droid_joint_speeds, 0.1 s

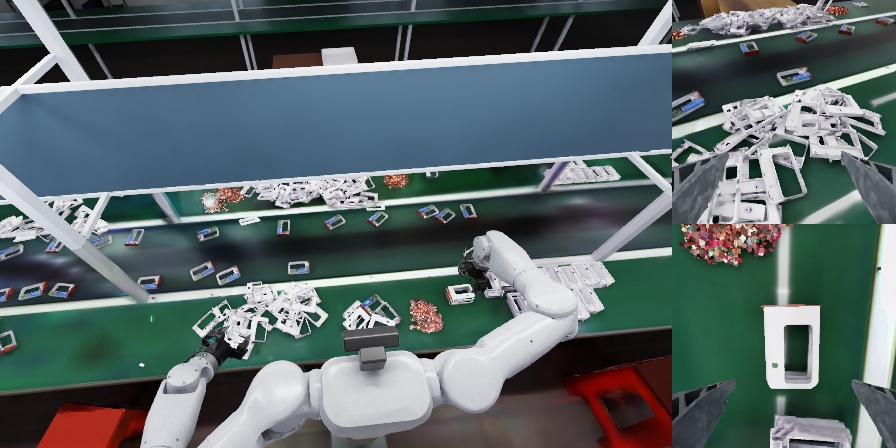R joints 15 -23 -44 -72 15 -3 64, 397 -476 129, 0 0 -100, 100 3 0, 81. L joints 12 41 26 -119 -60 -5 -28, 258 397 195, 76 -33 -57, -40 -92 0, 83. Camera -124 74 1224, 62 -4 -78, -9 -100 -2

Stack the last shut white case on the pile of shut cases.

[-0.15, -0.46, 0.13, -0.58, -0.04, 0.60, -0.29, 0.01, 0.00, 0.00, 0.00, 0.00, 0.00, 0.00, 0.00, 0.00]
